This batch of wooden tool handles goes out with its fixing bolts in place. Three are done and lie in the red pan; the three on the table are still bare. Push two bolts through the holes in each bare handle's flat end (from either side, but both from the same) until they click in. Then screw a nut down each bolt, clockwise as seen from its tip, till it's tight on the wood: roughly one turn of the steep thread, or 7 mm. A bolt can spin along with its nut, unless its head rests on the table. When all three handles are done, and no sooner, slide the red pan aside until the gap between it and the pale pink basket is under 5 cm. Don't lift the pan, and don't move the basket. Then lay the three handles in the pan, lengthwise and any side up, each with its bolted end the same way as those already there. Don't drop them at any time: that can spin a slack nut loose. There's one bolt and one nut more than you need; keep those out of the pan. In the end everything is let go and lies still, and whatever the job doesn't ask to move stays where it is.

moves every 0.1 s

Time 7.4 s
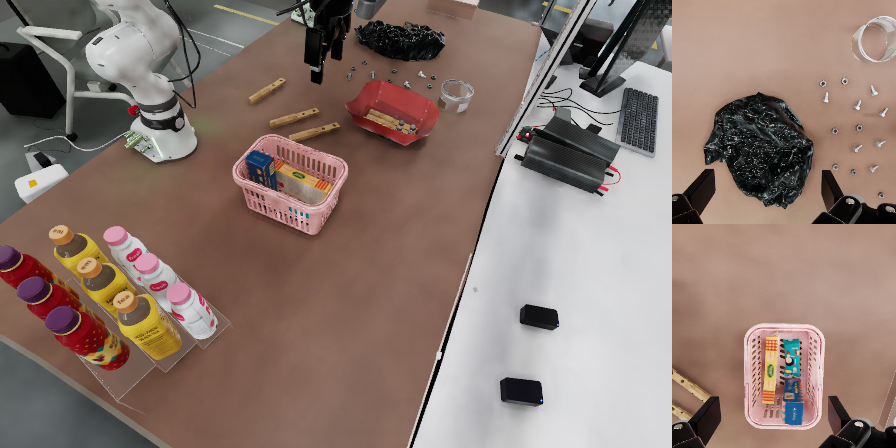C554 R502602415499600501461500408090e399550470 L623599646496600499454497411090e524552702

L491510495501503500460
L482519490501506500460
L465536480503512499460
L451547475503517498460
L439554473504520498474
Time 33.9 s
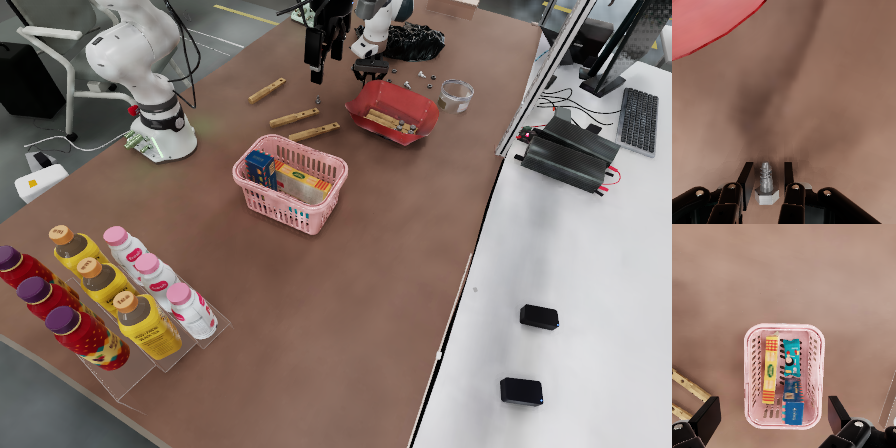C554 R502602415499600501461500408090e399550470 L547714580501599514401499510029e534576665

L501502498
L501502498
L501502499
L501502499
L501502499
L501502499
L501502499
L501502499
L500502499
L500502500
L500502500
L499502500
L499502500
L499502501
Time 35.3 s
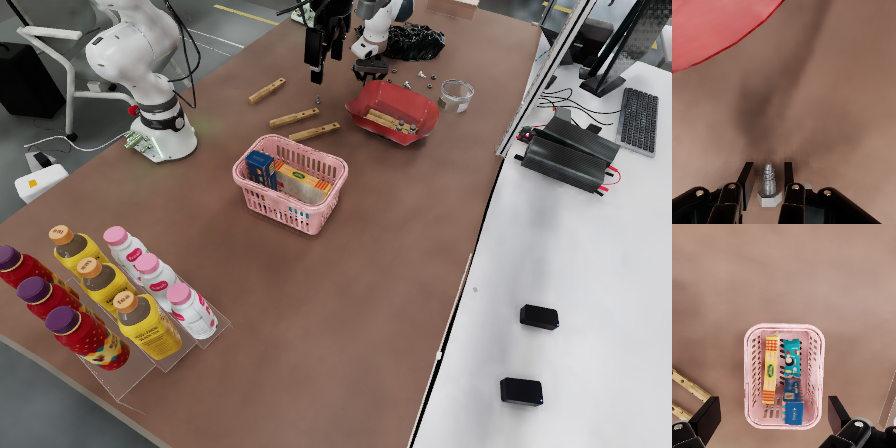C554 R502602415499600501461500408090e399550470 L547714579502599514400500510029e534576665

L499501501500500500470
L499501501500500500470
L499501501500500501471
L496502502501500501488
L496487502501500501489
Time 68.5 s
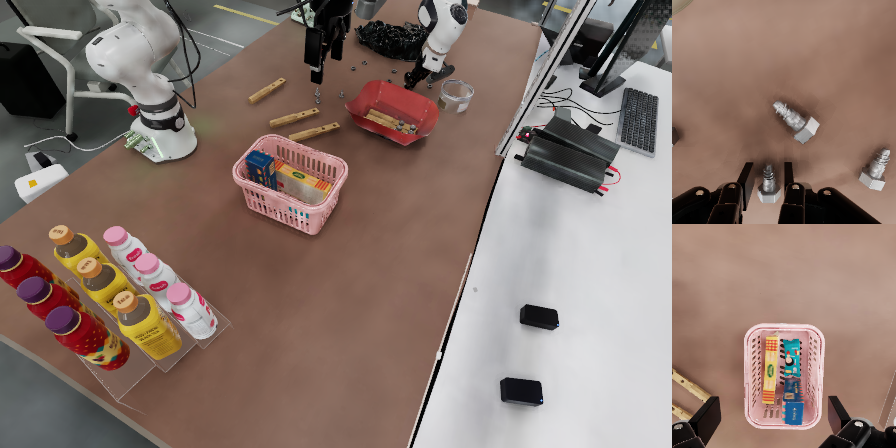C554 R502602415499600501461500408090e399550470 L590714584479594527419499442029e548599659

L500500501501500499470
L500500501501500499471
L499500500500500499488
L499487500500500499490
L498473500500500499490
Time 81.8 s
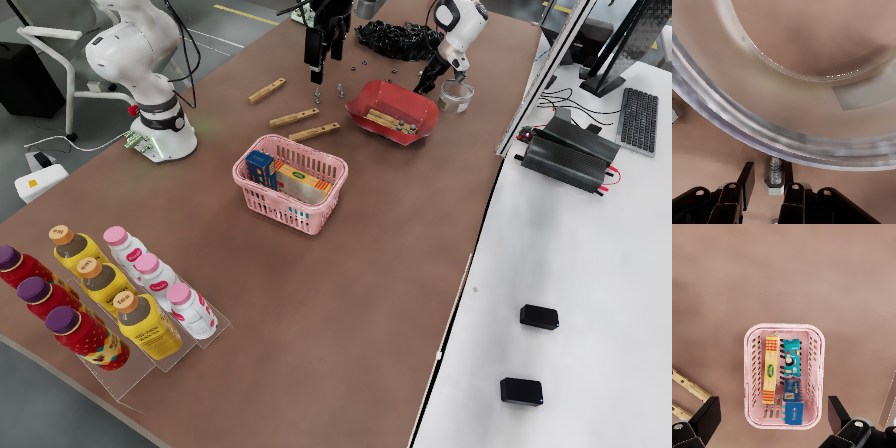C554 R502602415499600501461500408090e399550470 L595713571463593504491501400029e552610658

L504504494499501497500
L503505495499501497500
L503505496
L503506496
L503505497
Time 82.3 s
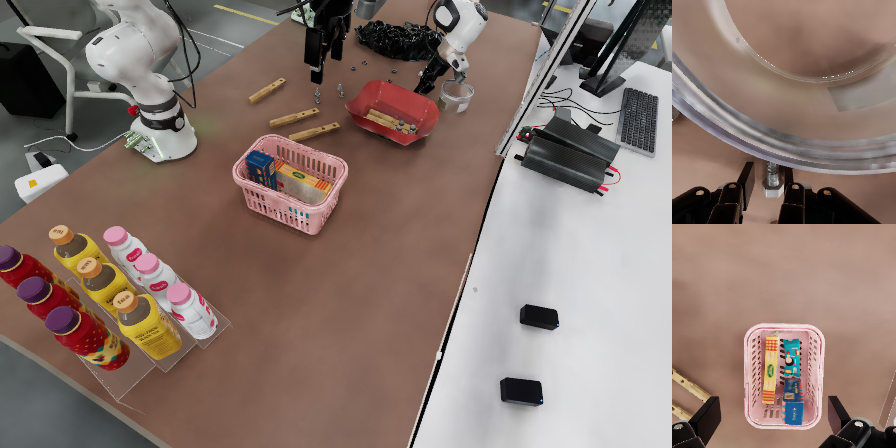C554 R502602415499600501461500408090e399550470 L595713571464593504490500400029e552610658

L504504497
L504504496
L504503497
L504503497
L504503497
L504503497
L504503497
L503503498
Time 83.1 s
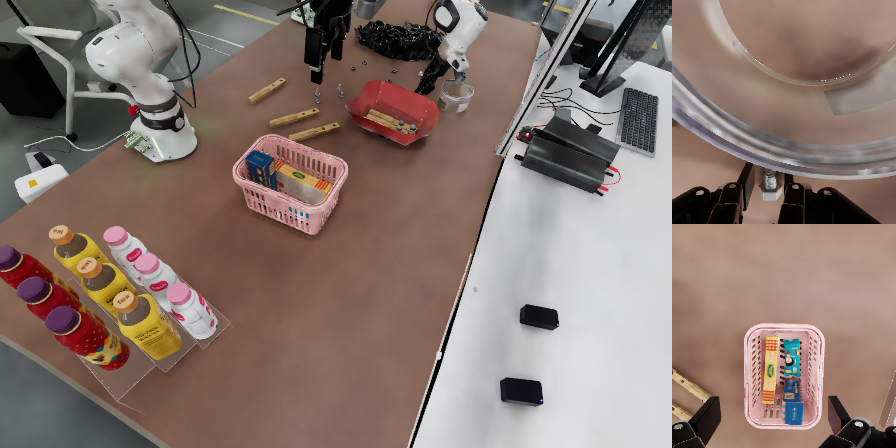C554 R502602415499600501461500408090e399550470 L596714570464593503490499400029e552611658

L502503499
L501502501
L502502502
L502502502
L502502502
L502502502
L502502502
L502502502
L502502502
L502502502
L502502502
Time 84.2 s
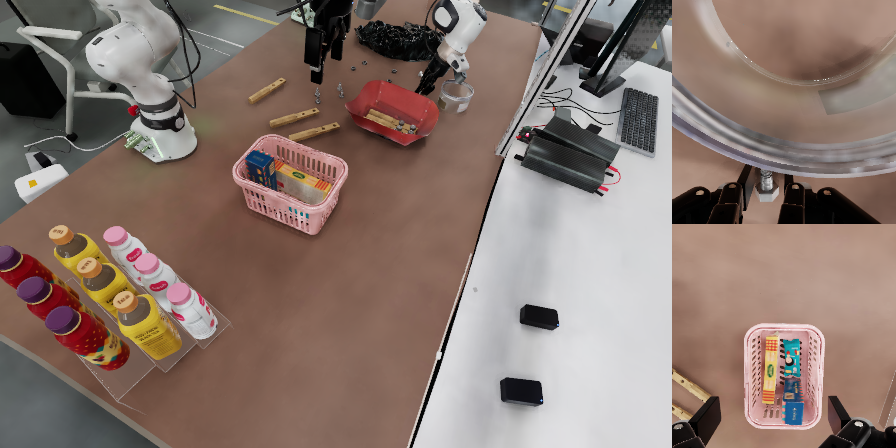C554 R502602415499600501461500408090e399550470 L596714569465594503490499401029e552611658

L502502502
L502502502
L502502502
L502502502
L502501502501499500471
L502500502501499500471
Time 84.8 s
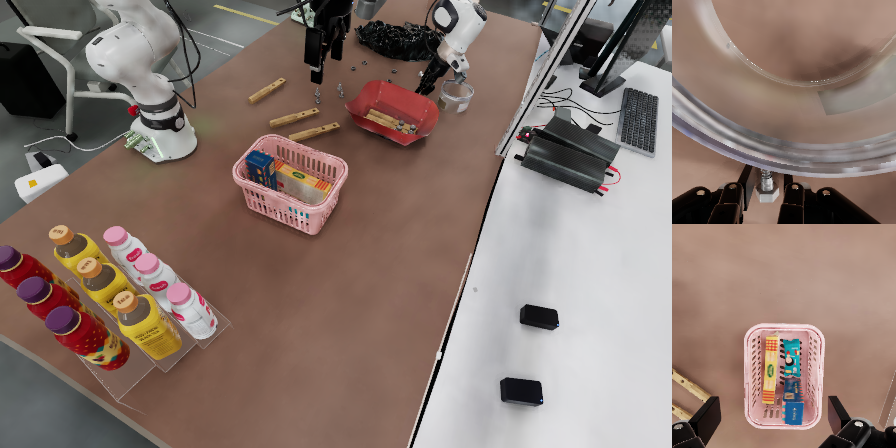C554 R502602415499600501461500408090e399550470 L596714569466594503490500401020e552611657

L501500502501499500471
L497498501500499501489
L496484500500499501490
L496470500500499501490
L488449502501499498490
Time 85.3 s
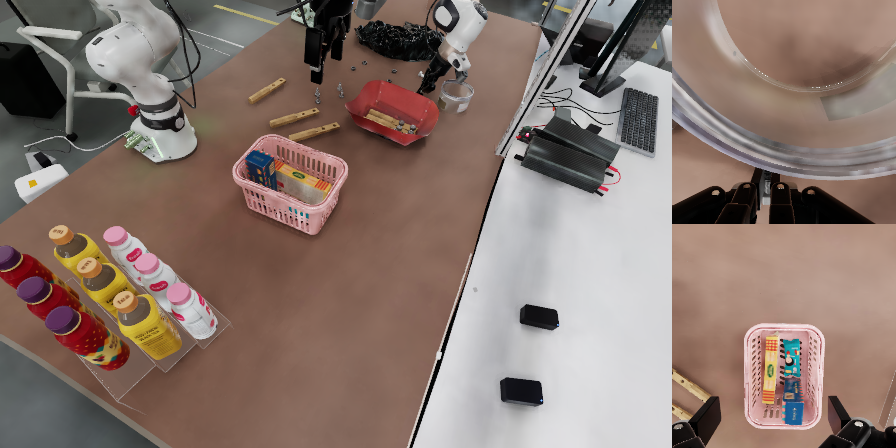C554 R502602415499600501461500408090e399550470 L598712569467594503490500401010e551609658

L480428503502498495490
L458428508504496488490
L456443512505496488490
L437453520506495483490
L425462528507494478490
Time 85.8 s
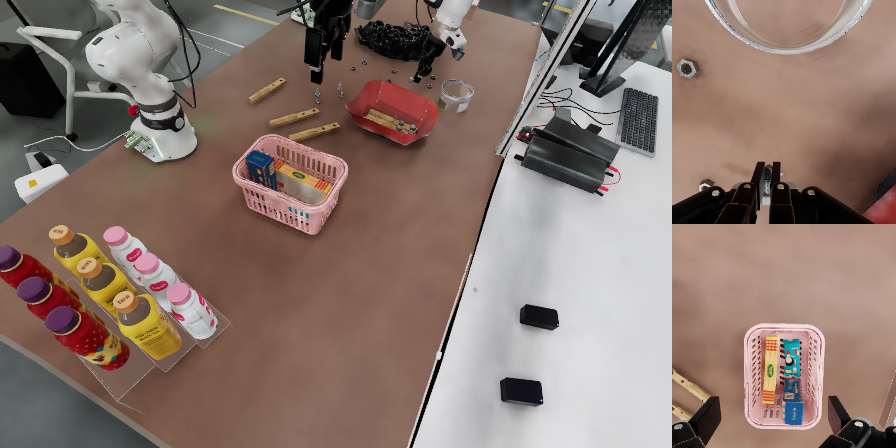C554 R502602415499600501461500408090e399550470 L588694566483598504492503400010e541588660

L416464532507492474490
L407467535507492471490
L405470537506491469490
L407478537504491468490
L410486536503491468490
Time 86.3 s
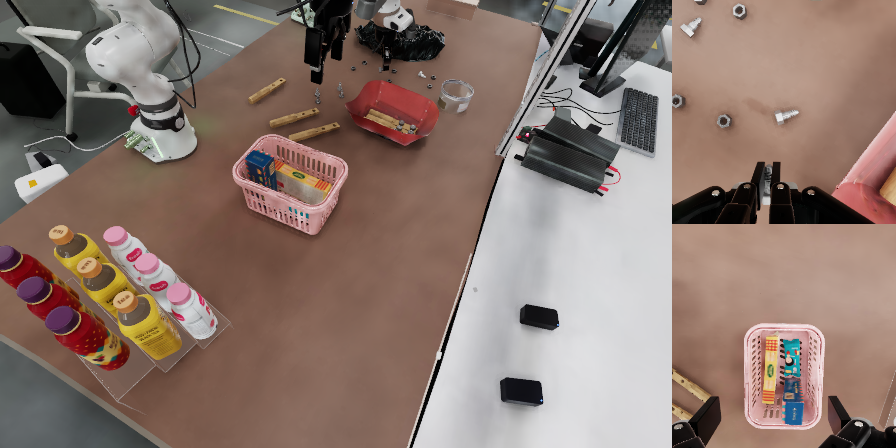C554 R502602415499600501461500408090e399550470 L556686570522597512503511401010e516567665

L414497534501492468490
L418504531500492468490
L421509530501492468490
L424509528501492468490
L428509523500492468490
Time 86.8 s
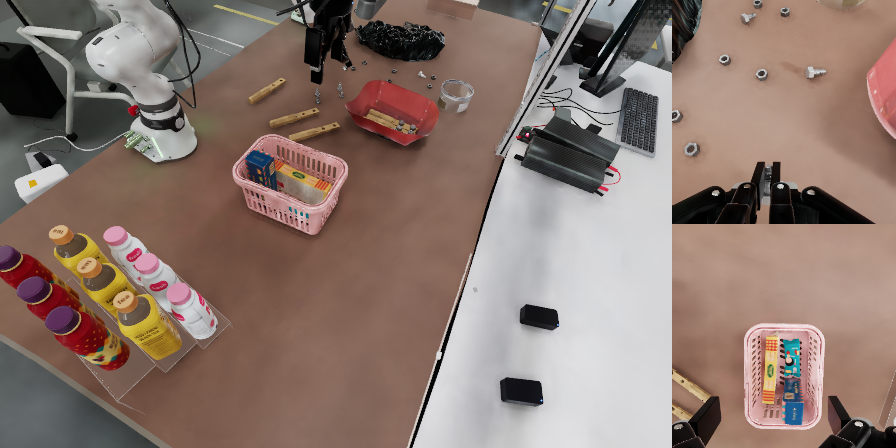C554 R502602415499600501461500408090e399550470 L523689579559579515514508401010e496565664

L430511518499492468490
L439516512499493471490
L446520507499494474490
L464526503499495481490
L479530501499495487490
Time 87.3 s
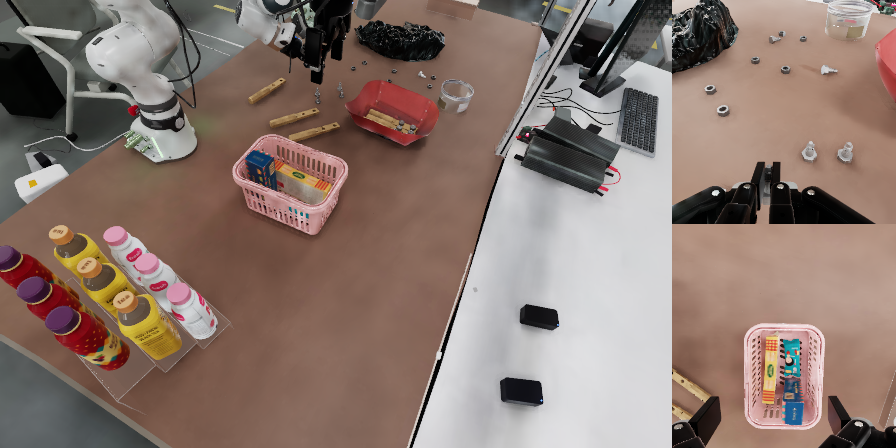C554 R502602415499600501461500408090e399550470 L500698583581557516518501402010e479576655

L494526500500495493490
L502519500500495496490
L505510501500495498490e494513493
L504505501499496498490e493507497
L501502502499496499490
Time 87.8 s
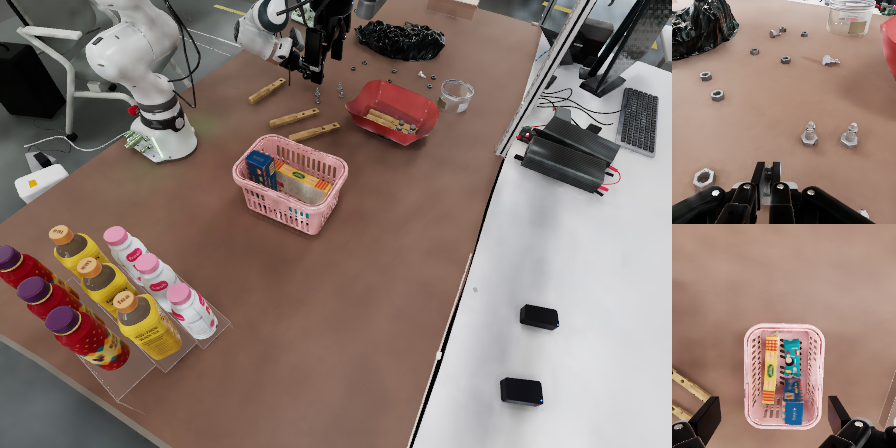C554 R502602415499600501461500408090e399550470 L500707582583553517519500402010e475585649

L496503504499496500490
L494505506500496501490
L494506506500496501490
L495504507500496501490e493503501
L496502507500495501490e493501501
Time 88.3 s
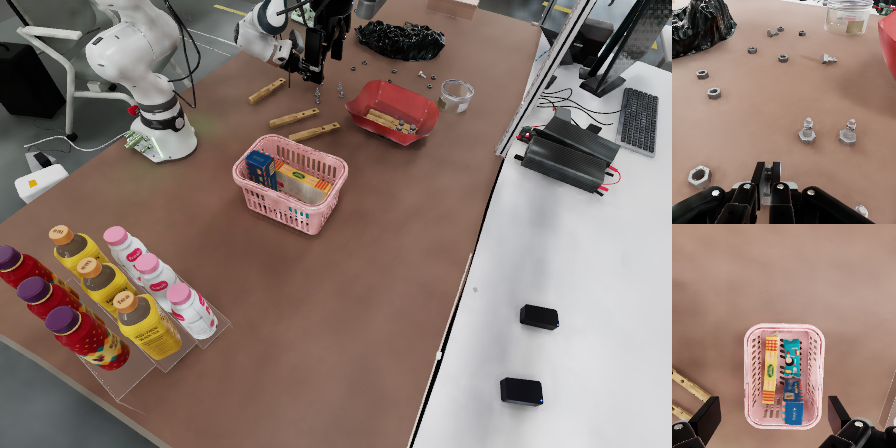C554 R502602415499600501461500408090e399550470 L500708582584552516519500402010e474586649

L496502507500495501490
L495502507500496501490
L495502507500496502490
L495502507500496502490
L495502507500496502490
L495502507500496502490
L495502507500496502490
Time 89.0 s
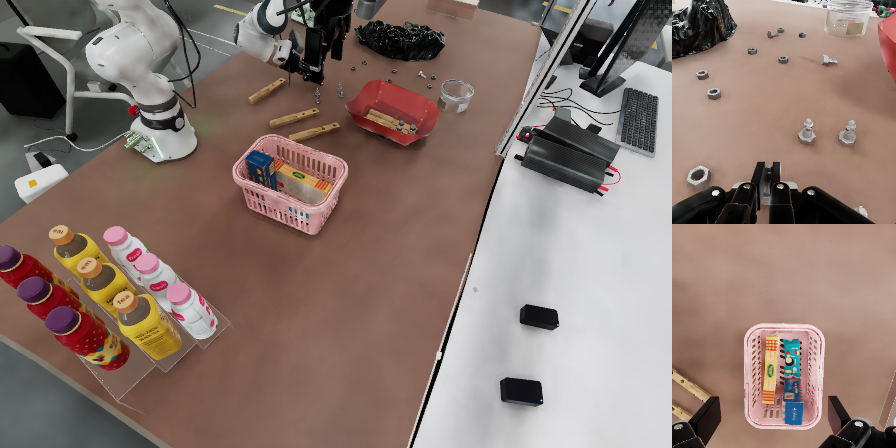C554 R502602415499600501461500408090e399550470 L500708582584552516519500402010e473586649

L495502507500496502490
L495502507500496502490
L496502507500497501490
L496502506
L496501506
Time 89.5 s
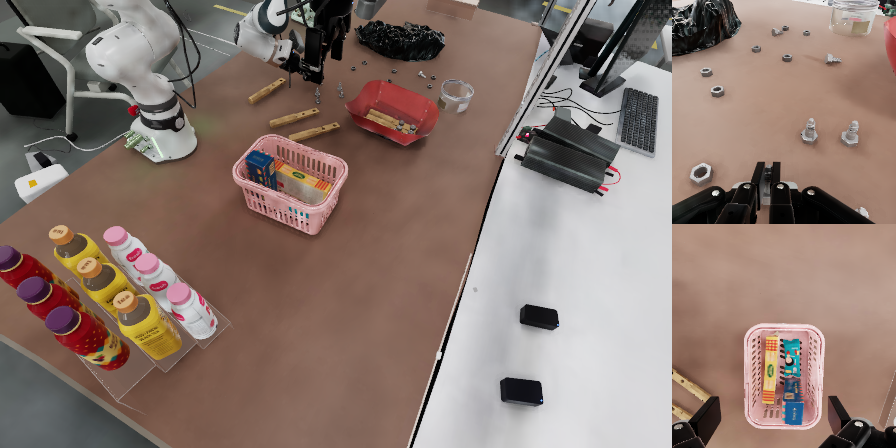C554 R502602415499600501461500408090e399550470 L500708582583553518521499402010e473586649

L497501506
L497502506
L497501506
L497501506
L497502506
L497502506
L497502506
L497501506
L498499503501499501520
L499497501501499501520
L499497501502499501520
L500496499501500500510
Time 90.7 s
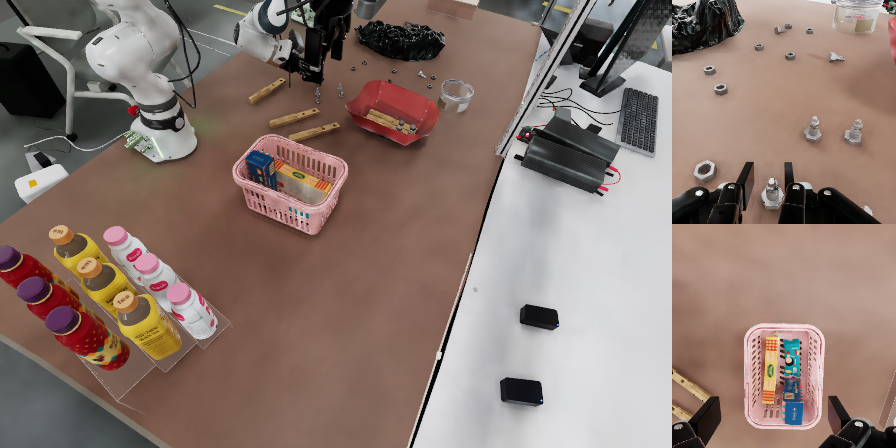C554 R502602415499600501461500408090e399550470 L500708583582553519522500403030e473586650

L501496498
L501496498
L501481499
L502467499
L523457504505503508500
L544451511509505516500
L570459520513508525500
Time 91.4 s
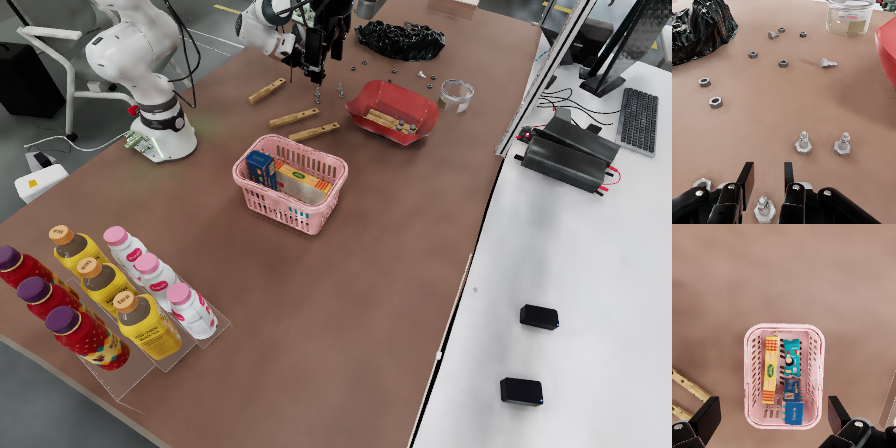C554 R502602415499600501461500408090e399550470 L504701580579558519519505402030e477581653

L588471528514509531500
L596482536514511534500
L595489540513513535500
L588493539511515535500
L582494537510516534500
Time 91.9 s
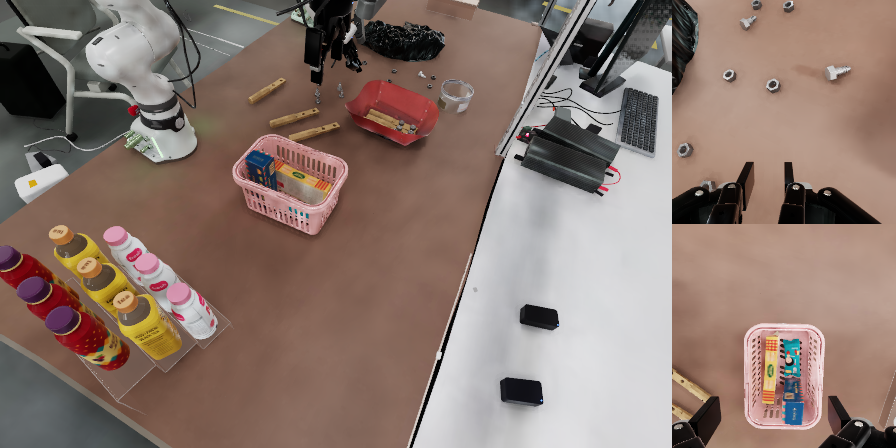C554 R502602415499600501461500408090e399550470 L540697588551583523500526404030e501565664

L578494533508518533500
L577495530507519532500
L577495528505519532500
L578496525503519532500
L580495520501520532500
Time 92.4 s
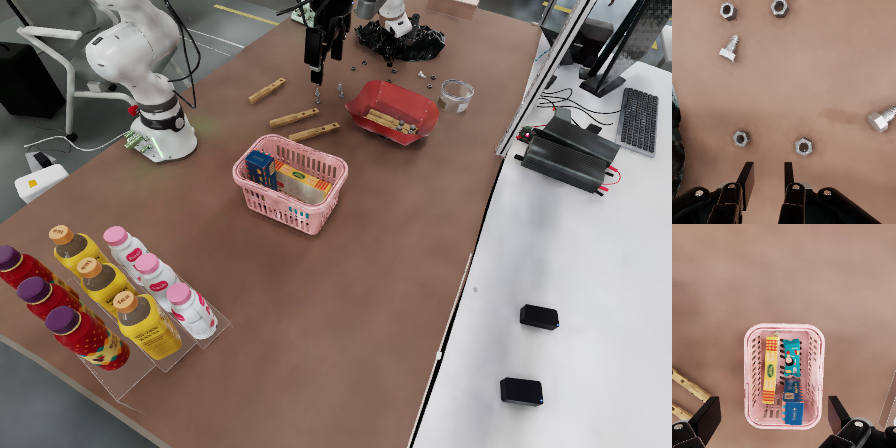C554 R502602415499600501461500408090e399550470 L572696599516596522468526409030e519563671

L580498516501520532500
L575502513501519531500
L569505508500518530500
L559507503499516527500
L551508501498514524500
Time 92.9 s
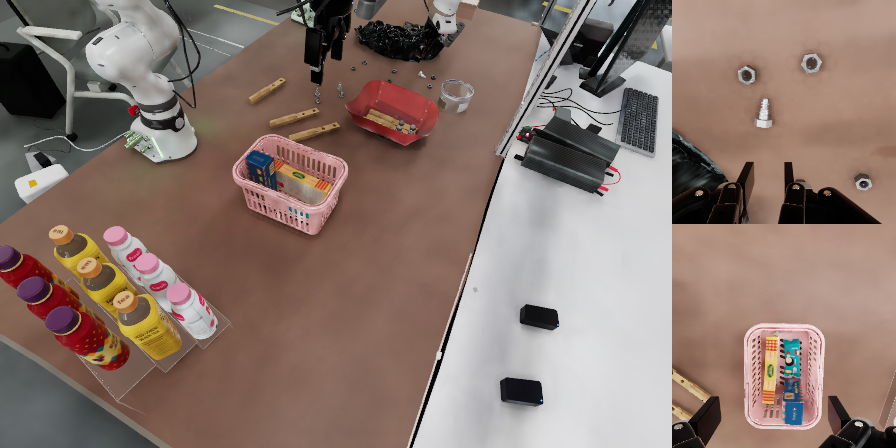C554 R502602415499600501461500408090e399550470 L601695607485597521444510418030e538574671

L535513497498511518500
L523517495499508513500
L510514494499505508500
L501509495500504506500
L498501497500503504500
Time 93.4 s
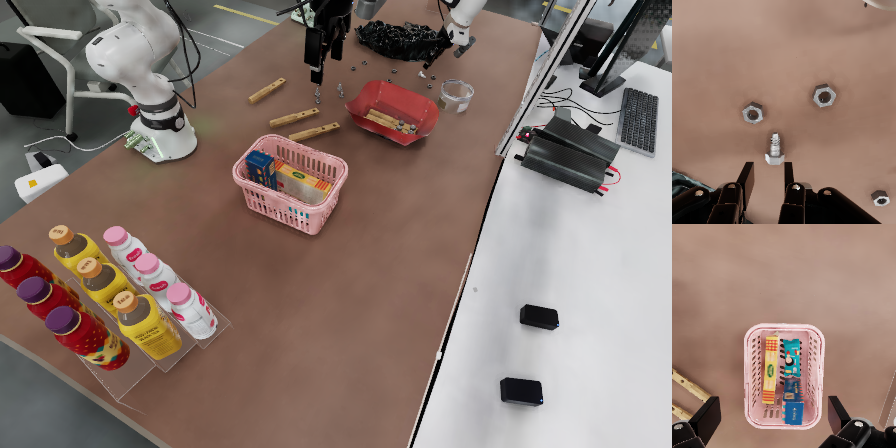C554 R502602415499600501461500408090e399550470 L609702606476595522438502421030e548586668

L498495499500502504500
L499493501500502503500
L499493502500502503500
L498495503500502503500
L498495503500502503500
L498495503500502503500
L498495503500502503500
L498495503500502503500
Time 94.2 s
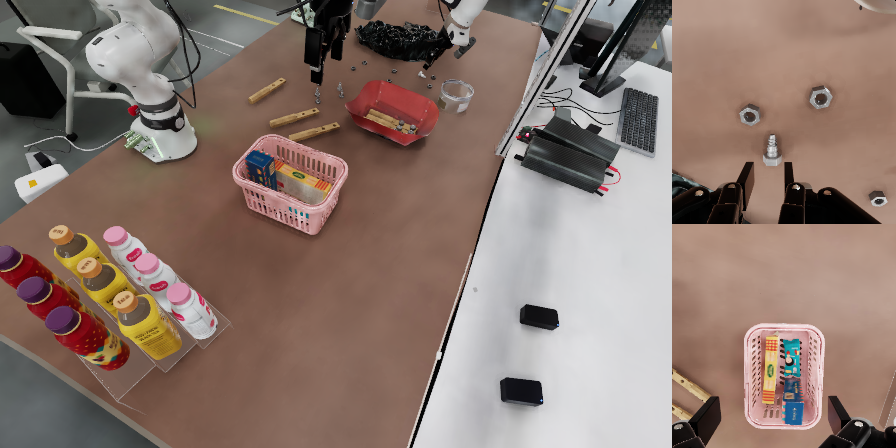C554 R502602415499600501461500408090e399550470 L609702606475594522438502422030e549587668

L498495503500502503500
L499496502499502503500
L500497502
L501499502
hold
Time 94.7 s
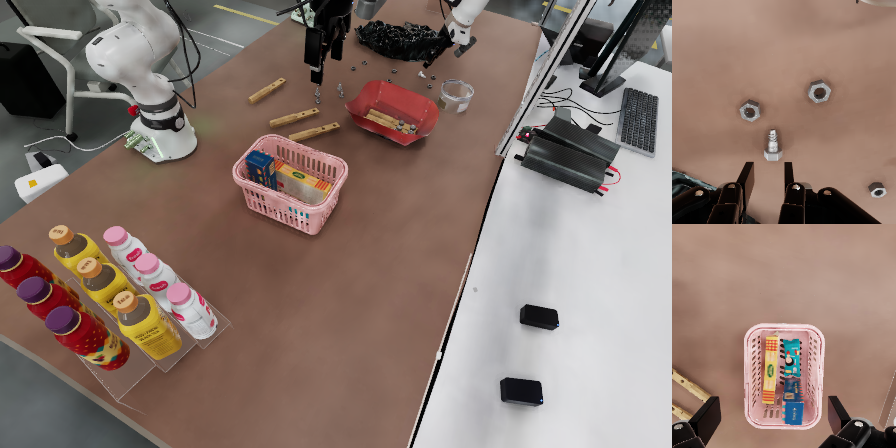C554 R502602415499600501461500408090e399550470 L609701606473594521437500423030e549587668

hold
hold
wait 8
L500511500501499499500
L500523500
L501531500501498499500
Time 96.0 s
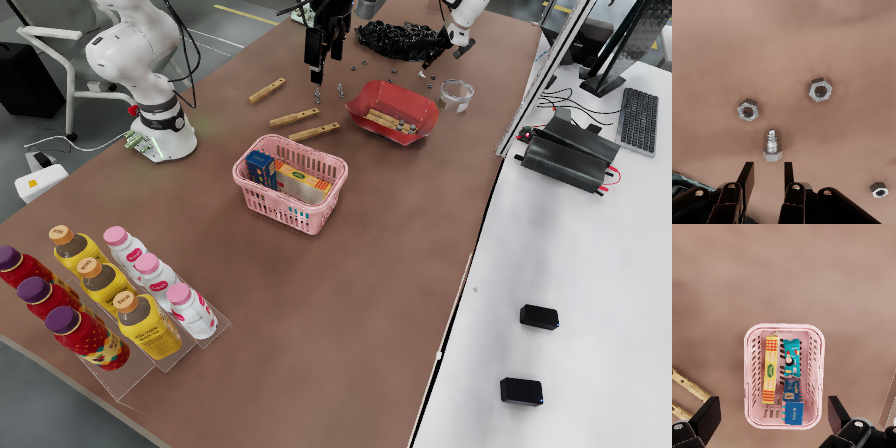C554 R502602415499600501461500408090e399550470 L608703607472593522437499423030e550588668

L502535499
L504528498
L505519497499498498500
L506510497499498497500
L507505496499498497500
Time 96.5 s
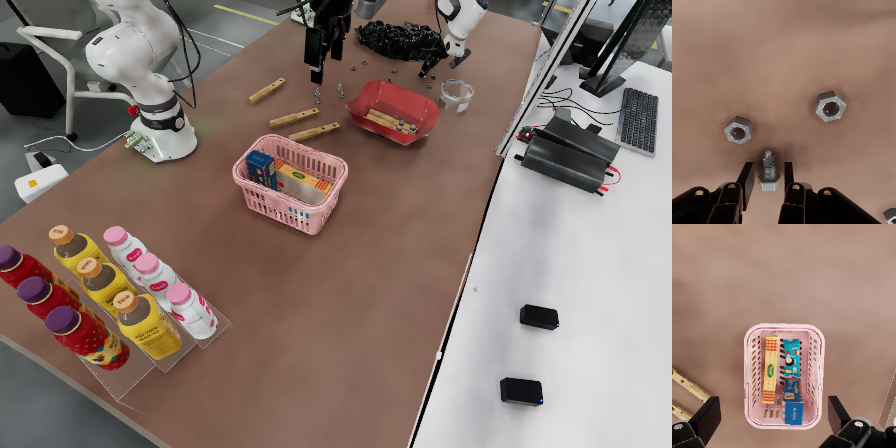C554 R502602415499600501461500408090e399550470 L607712607471593522437499422030e552592667

L506504496499498497500
L505504496499499497500
L504505497
L504506497
L504505497
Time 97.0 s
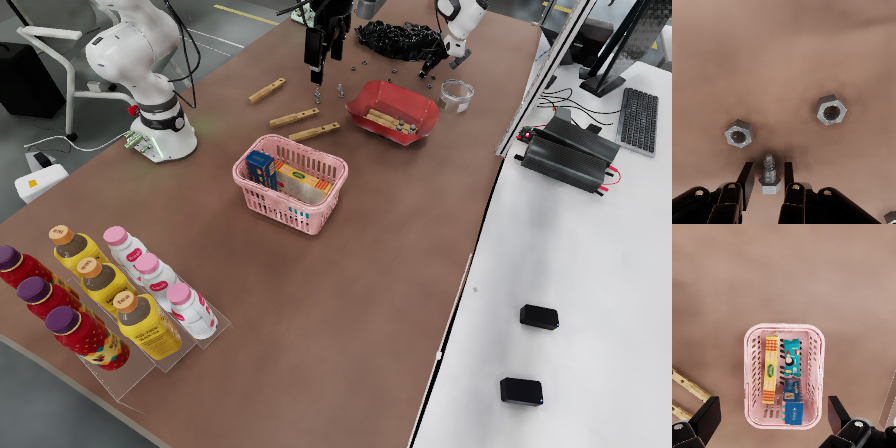C554 R502602415499600501461500408090e399550470 L607713607471593522437499422030e552593667

L504504497
L504503497
L504503497
L504503497
L503502498
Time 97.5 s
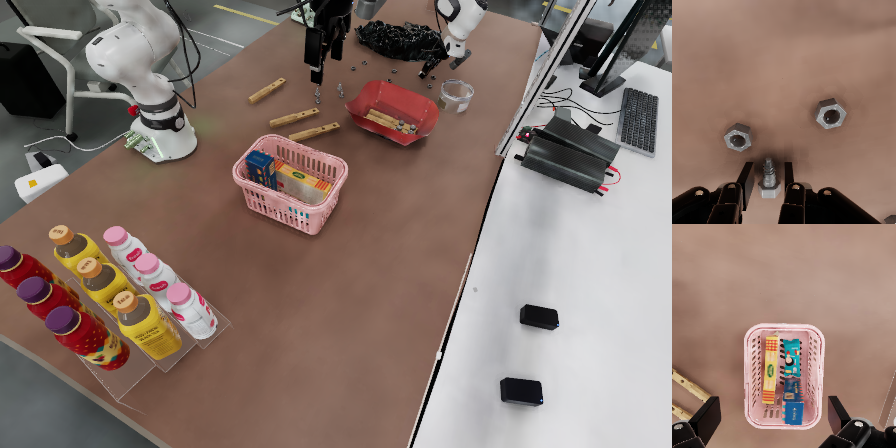C554 R502602415499600501461500408090e399550470 L608713607472594521437499422030e552593667

L502502499
L502502499
L502502499
L502502499
L502502499
L502502499
L501501500
L501501501
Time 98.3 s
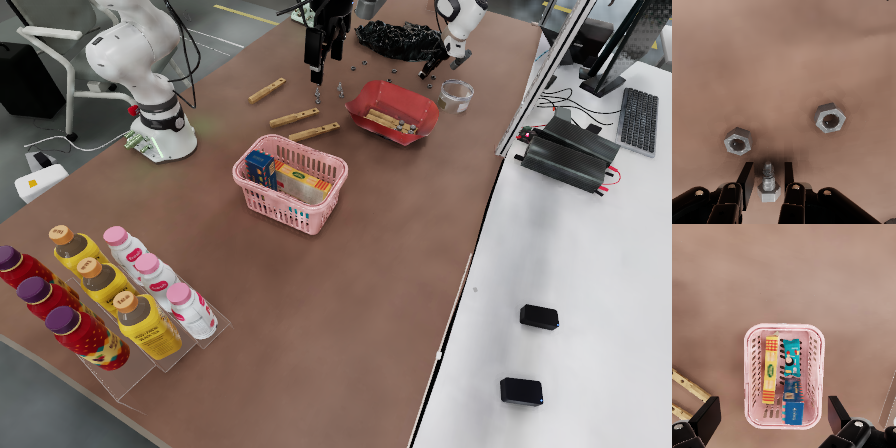C554 R502602415499600501461500408090e399550470 L608714606473594521437499422030e552593667

hold
hold
hold
L500499502501499499470
L500498502501499499470
L500498502501499499471
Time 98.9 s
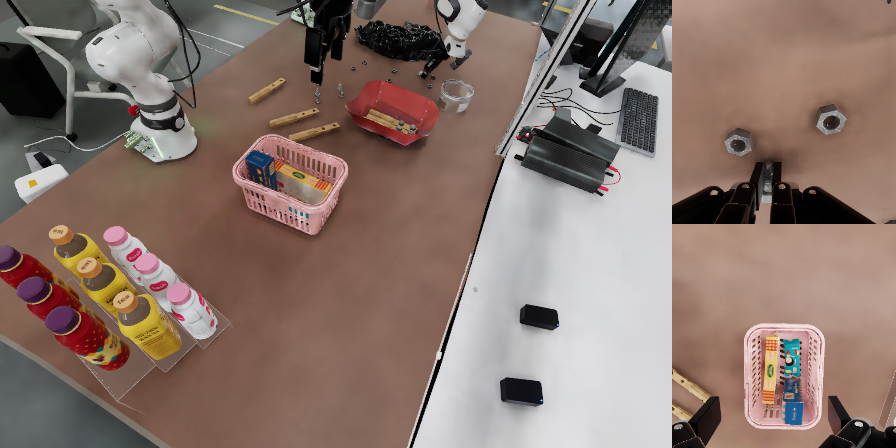C554 R502602415499600501461500408090e399550470 L609714606473594520438499422011e552593667

L499499502501500500488
L498484501501500499490
L498469501501500499490
L476458497502496492490
L453450494503493485490
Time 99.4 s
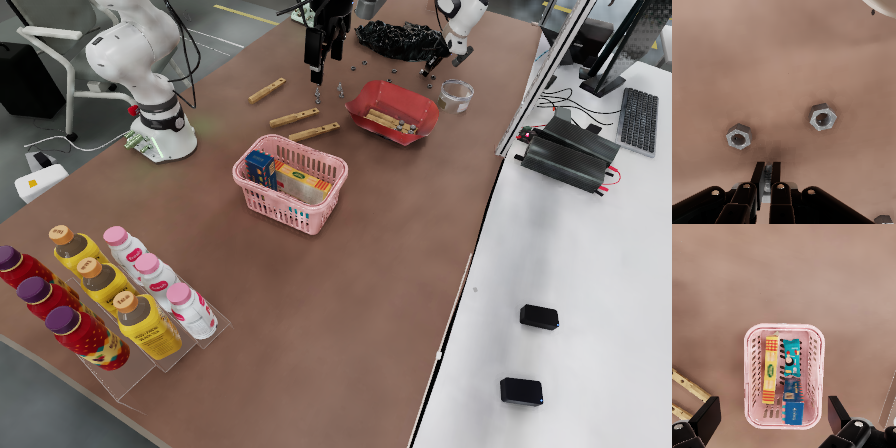C554 R502602415499600501461500408090e399550470 L608709604476595519440501420010e549589667

L427455493503490477490
L407463495503489473490
L398472500502488471490
L398479506500487470490
L405484509498486470490
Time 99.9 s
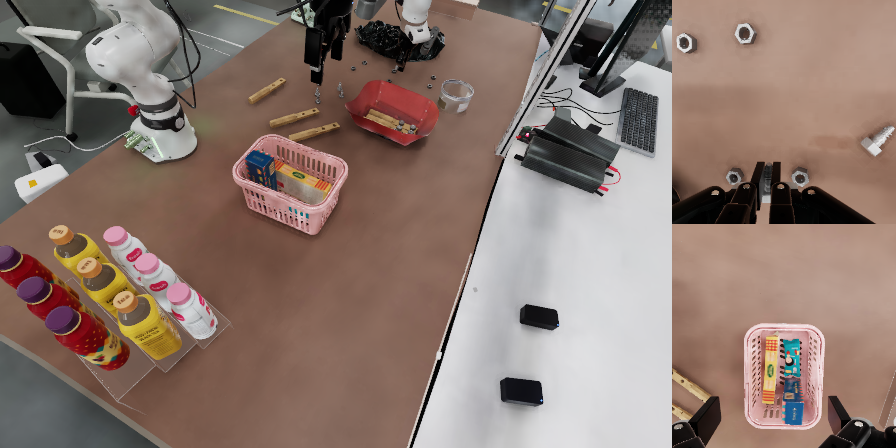C554 R502602415499600501461500408090e399550470 L576700594507598520457521412010e527569669

L411486508497486470490
L415486506495486470490
L418486502494486470490
L419485498492486471490
L421485497491487471490
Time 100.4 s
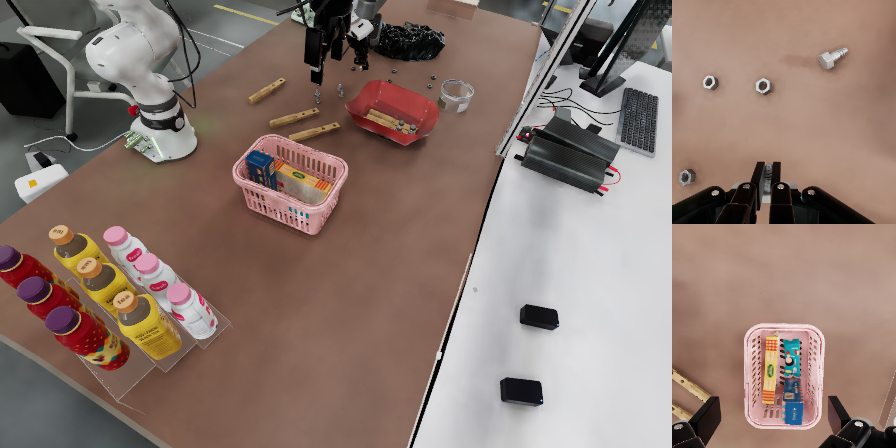C554 R502602415499600501461500408090e399550470 L540698590540590517482526405010e505561670

L424484496491487470490
L426483494491487470490
L426485491490488470490
L426488484489489469490
L431494481489490471490
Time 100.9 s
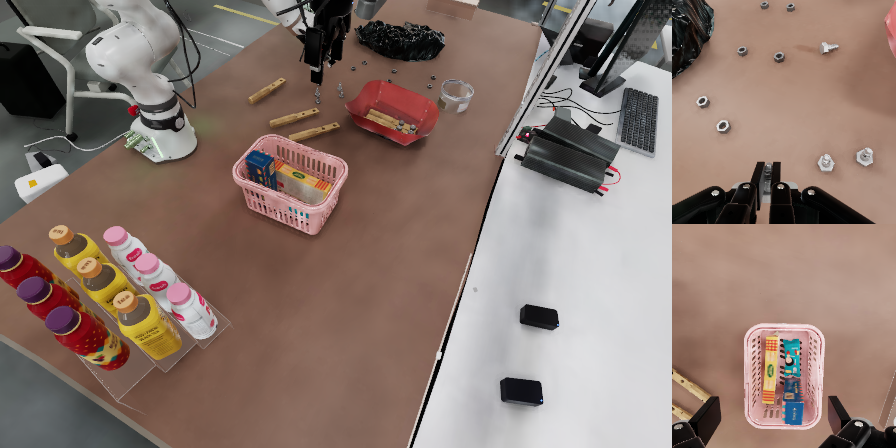C554 R502602415499600501461500408090e399550470 L507693588568572513504514401010e487565666

L436498479489491472490
L450508481491492477490
L462515482493493480490
L481521486496495487490
L496523490498496492490
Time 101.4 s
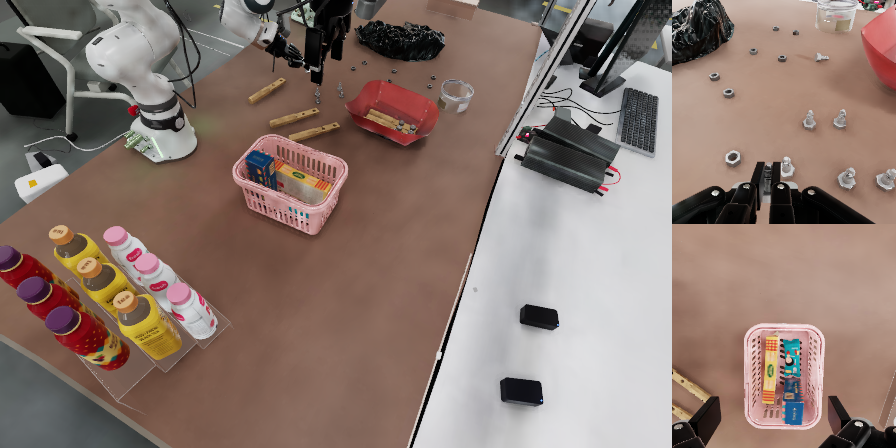C554 R502602415499600501461500408090e399550470 L487699584582556511512501401010e472578656

L506515493499497495490
L510506495500497496490
L509497496500498497490
L507493497500499497490
L507492498500499497490
